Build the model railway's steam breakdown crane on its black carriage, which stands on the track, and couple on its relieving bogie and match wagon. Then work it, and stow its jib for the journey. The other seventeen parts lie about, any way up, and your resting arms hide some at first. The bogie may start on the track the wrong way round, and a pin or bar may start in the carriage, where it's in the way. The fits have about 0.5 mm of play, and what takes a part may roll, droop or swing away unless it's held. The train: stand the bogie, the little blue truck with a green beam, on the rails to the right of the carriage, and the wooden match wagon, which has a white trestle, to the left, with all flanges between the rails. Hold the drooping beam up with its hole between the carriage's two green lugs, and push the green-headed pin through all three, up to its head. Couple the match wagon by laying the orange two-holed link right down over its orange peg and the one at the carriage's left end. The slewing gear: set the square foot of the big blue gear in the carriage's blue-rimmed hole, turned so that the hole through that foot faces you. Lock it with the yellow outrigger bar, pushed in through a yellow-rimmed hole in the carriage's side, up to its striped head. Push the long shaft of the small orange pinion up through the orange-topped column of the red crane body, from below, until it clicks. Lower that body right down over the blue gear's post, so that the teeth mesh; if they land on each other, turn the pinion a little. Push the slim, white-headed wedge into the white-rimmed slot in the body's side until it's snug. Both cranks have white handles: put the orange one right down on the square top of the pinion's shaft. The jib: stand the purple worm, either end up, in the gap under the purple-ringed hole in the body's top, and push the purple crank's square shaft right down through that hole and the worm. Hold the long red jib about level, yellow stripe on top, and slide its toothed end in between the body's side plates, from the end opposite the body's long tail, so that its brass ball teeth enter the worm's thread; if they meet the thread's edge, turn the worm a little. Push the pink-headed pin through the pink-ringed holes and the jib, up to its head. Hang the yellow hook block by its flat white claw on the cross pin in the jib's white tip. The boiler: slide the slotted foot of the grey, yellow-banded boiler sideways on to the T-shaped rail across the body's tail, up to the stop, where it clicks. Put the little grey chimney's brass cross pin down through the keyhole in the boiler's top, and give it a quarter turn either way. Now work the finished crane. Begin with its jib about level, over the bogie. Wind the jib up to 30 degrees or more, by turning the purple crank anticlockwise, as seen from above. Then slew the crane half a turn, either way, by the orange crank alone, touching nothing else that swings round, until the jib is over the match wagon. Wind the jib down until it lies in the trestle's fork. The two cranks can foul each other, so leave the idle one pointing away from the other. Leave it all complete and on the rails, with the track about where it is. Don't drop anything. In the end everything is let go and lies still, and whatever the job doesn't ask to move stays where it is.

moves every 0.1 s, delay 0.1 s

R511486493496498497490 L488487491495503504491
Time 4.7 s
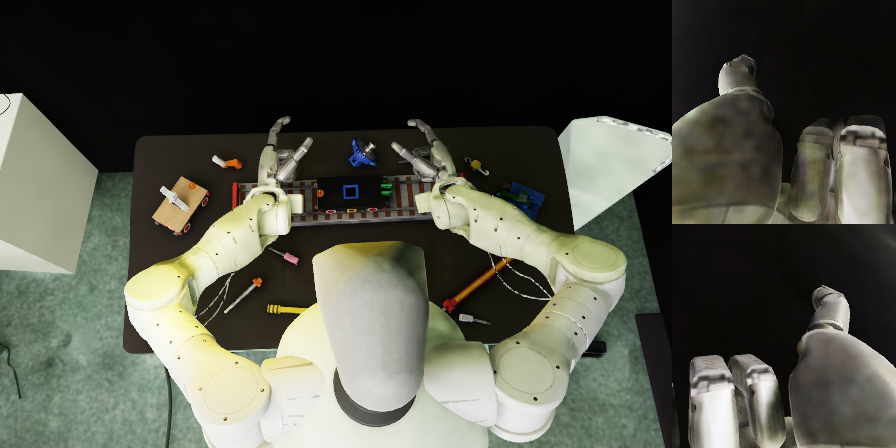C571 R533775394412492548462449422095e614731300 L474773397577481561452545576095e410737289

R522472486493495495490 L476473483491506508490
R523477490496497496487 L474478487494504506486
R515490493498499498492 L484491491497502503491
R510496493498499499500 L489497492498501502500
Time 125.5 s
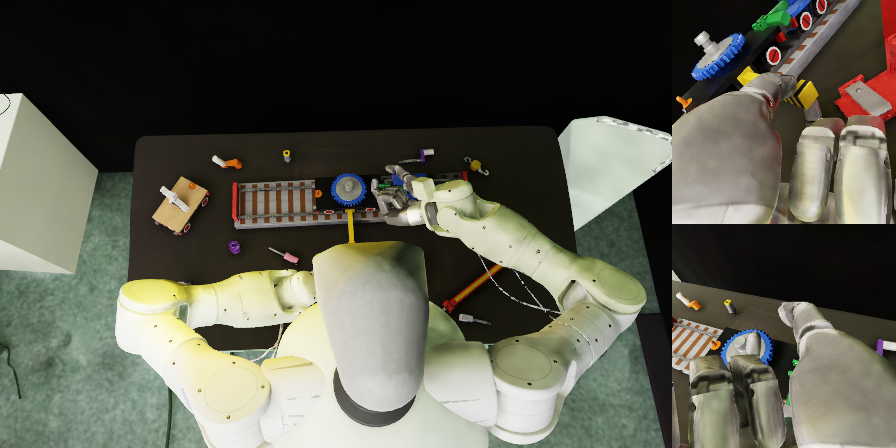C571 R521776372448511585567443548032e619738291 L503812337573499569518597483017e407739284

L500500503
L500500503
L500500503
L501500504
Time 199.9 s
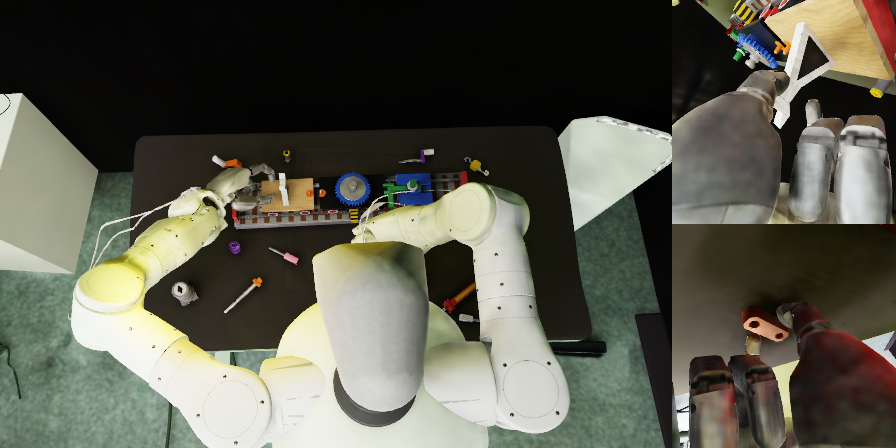C571 R502822304509599486586499552015e561711323 L454792371576565507492499600030e399715285

R500500500500500500495
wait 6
R500488500500502500490
R500476500
R499477505500510500490
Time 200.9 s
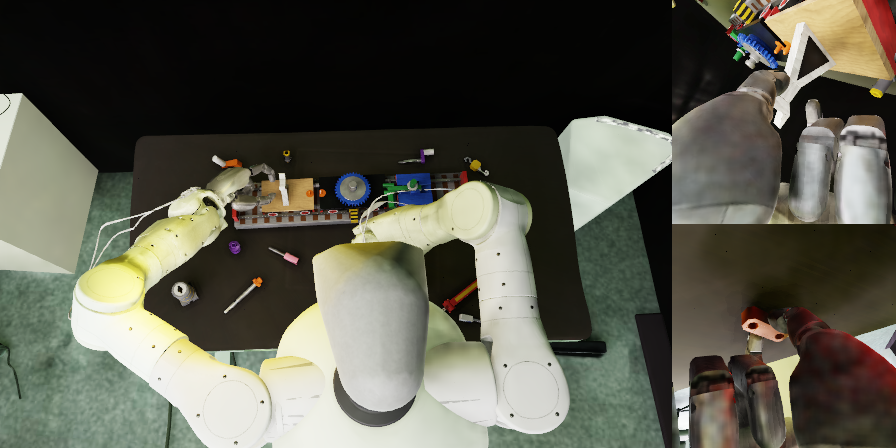C571 R502817303509599485587500550014e563708324 L454792371576565507492499600030e399715285

R499483507500518500490
R498485511500520500490
R497485514500519500490
R496485518501519500490
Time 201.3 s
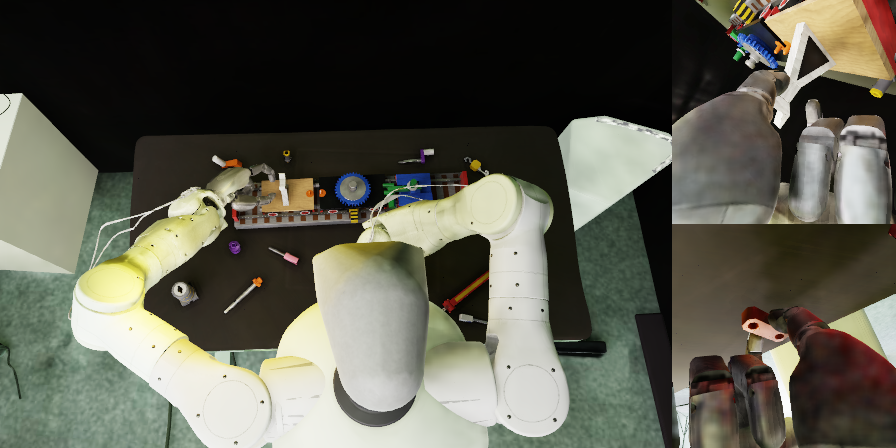C571 R501810307504598483597500525014e569703323 L454792371576565507492499600030e399715285

R495485520501519500490
R496489517500515500490
R497493514500510500490
R497494513500509500490
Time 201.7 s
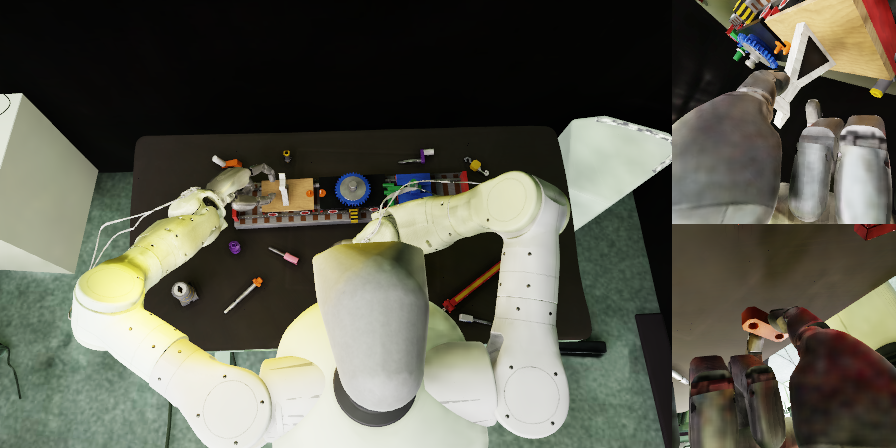C571 R499806314501599483600500503014e574700323 L454792371576565507492499600030e399715285

R497493513500509500490
R498495509500507500490
R497496509500506500490
R497495512500507500490
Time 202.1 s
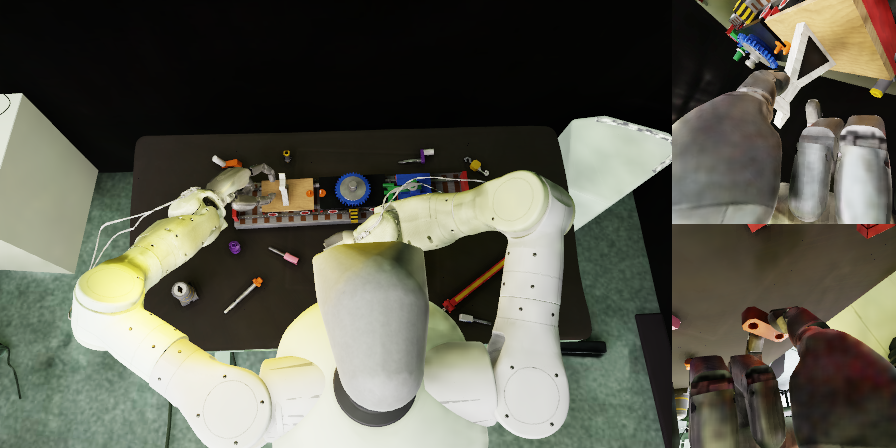C571 R498803319499599483600500492014e576699322 L454792371576565507492499600030e399715285

R497494513500508500490
R497495513500508500490
R497495513500508500490
R497495513500508500490
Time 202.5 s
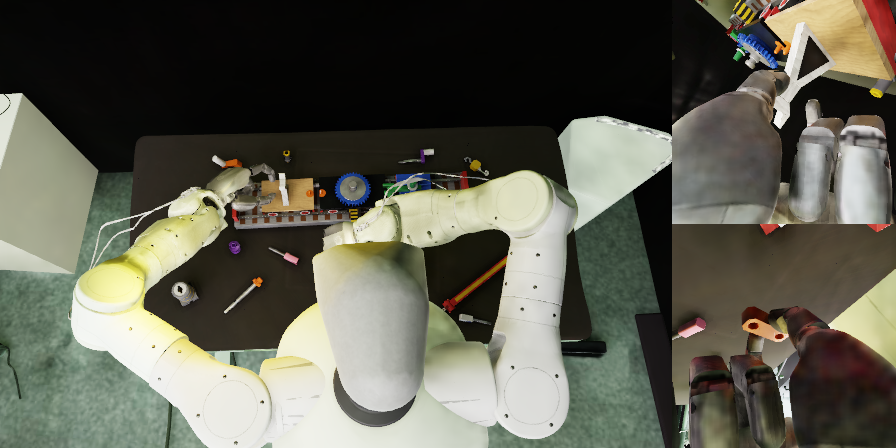C571 R496801324497599483598500480014e577699322 L454792371576565507492499600030e399715285

R497496513500507500490
R497496513500507500490
R496495513500508500490
R496495513500508499490
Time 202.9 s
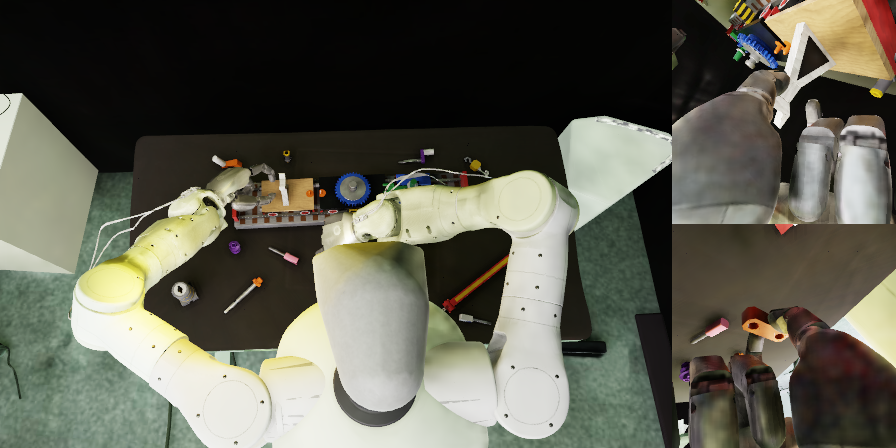C571 R494799329495598484595500469014e577698322 L454792371576565507492499600030e399715285

R498497509500505499490
R498498508500505500490
R497497511500506500490
R497496513500507500490
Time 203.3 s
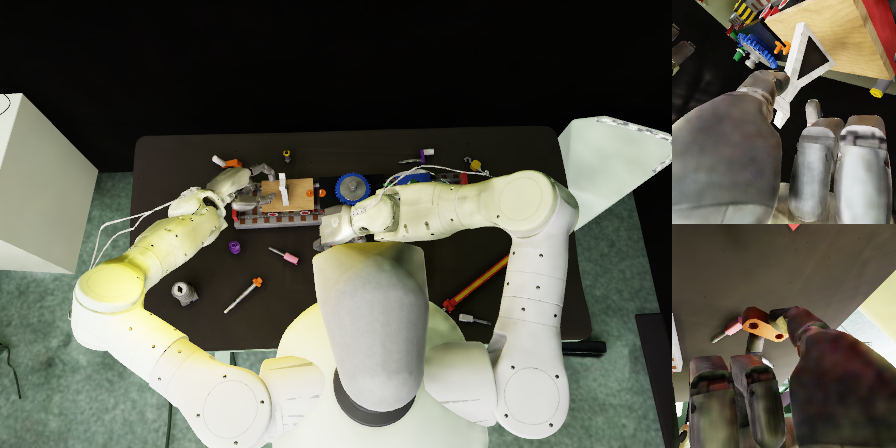C571 R493798334494599484592500461014e577698322 L454792371576565507492499600030e399715285

R497496513500507500490
R497497513500507500490
R497498510500505500490
R497498509500506500490
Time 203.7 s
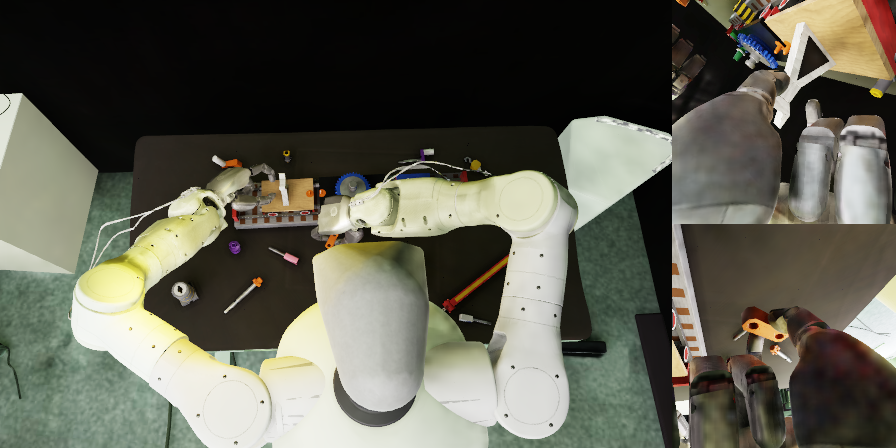C571 R492796339492599485588500453014e577698322 L454792371576565507492499600030e399715285

R497497512500507500490
R497497513500507500490
R496498513500507500490
R496498513500508500490
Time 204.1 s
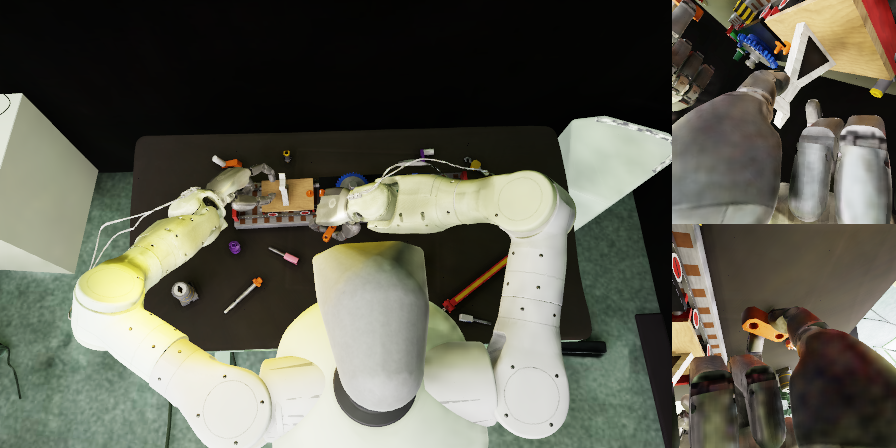C571 R490795344490599486583500444014e577699322 L454792371576565507492499600030e399715285

R497498508500505500490
R498498508500505500490
R497498512500507500490
R496499513500508500490
